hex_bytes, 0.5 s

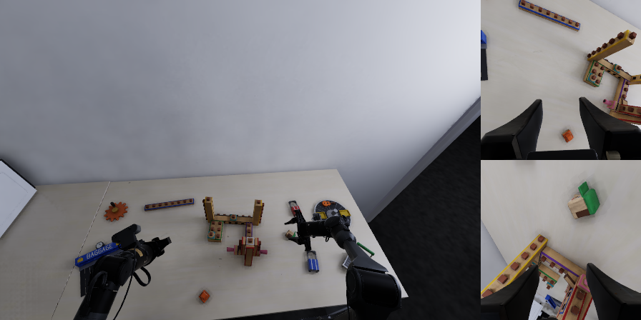R 238 850 393, -54 79 30, 23 48 -84, 56. L -269 700 256, 4 84 53, 87 -29 39, 46. Camera 971, 2 72 69, 100 -2 0

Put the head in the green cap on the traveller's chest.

91F8577F885F84DC436C580B8058037F280E8038BD
